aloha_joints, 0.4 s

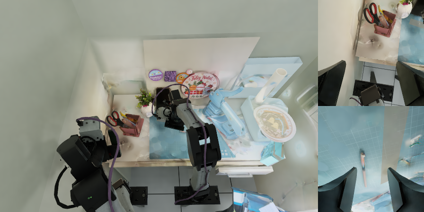R joints 13 106 74 -50 -4 -64, 348 -111 58, 12 9 -99, 97 -23 10, 52. L joints 36 44 87 -80 22 16, 141 205 352, 82 13 -56, 15 -99 0, 87. Camera -84 -14 985, 51 2 -86, -1 -100 -2
[0.626, 0.768, 1.522, -1.405, 0.389, 0.286, 1.00, 0.219, 1.850, 1.297, -0.877, -0.064, -1.114, 0.60]

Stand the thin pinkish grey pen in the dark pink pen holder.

[0.626, 0.768, 1.522, -1.405, 0.389, 0.286, 1.00, 0.215, 1.878, 1.272, -0.893, -0.002, -1.134, 0.61]
